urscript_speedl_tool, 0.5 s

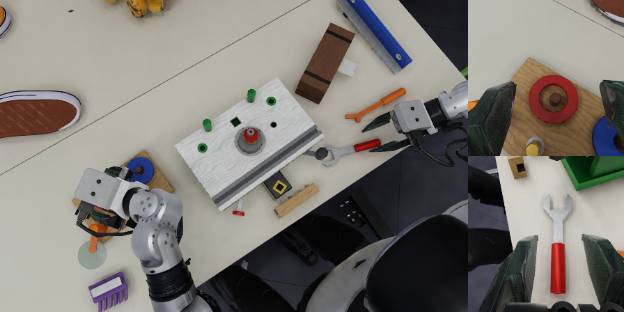R 268 709 214, -74 63 -22, -27 1 96, 37. L -238 693 111, -75 60 27, 33 -1 94, 65. Camera 771, 1 97 25, 100 -1 0

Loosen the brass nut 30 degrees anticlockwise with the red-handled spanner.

speedl(in_tool([-0.042, 0.001, 0.041, -0.01, -0.01, 0.00]), a=5) # right
rq_move(138) # right
speedl(in_tool([0.000, 0.000, 0.000, 0.00, 0.00, 0.00]), a=5) # left
rq_move(52) # left
